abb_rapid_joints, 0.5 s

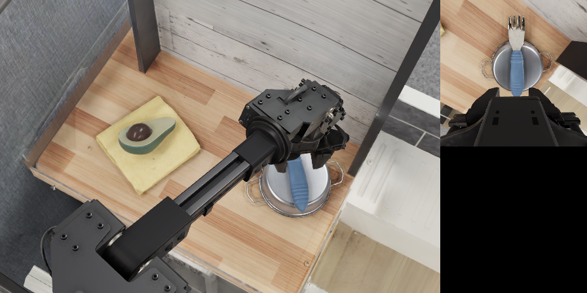R joints -13 13 7 2 69 -52, 336 -83 115, 3 -1 -100, 57 -82 2, 33. Camera 31 -142 843, 35 19 -92, 48 -88 0
MoveAbsJ [-13.2,12.5,7.1,2.3,69.4,-51.5], vmax, fine, tool0;
g_MoveTo 32.6;

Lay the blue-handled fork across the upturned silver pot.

Stop;
